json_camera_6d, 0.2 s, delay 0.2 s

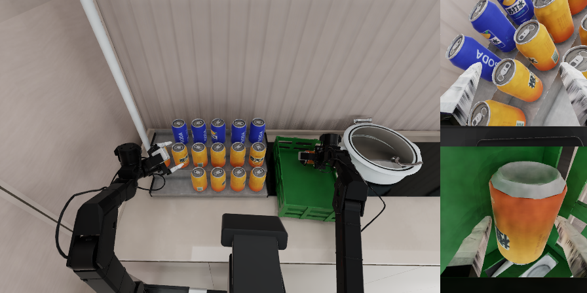R 478 57 1004, 12 8 99, 7 -100 7, 74. L -175 30 763, 66 -34 67, 48 87 -3, 90. Camera 843, -1 -67 -75
{"right": {"position": [0.478, 0.057, 1.004], "rotation": [-0.990, -0.059, 0.124, 0.068, -0.995, 0.071], "gripper": 0.074}, "left": {"position": [-0.175, 0.030, 0.763], "rotation": [0.574, -0.347, -0.742, 0.485, 0.874, -0.033], "gripper": 0.090}}

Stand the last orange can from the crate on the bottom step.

{"right": {"position": [0.479, 0.057, 1.010], "rotation": [-0.990, -0.058, 0.125, 0.067, -0.995, 0.069], "gripper": 0.025}, "left": {"position": [-0.064, 0.075, 0.736], "rotation": [0.584, 0.314, -0.749, 0.028, 0.914, 0.405], "gripper": 0.090}}
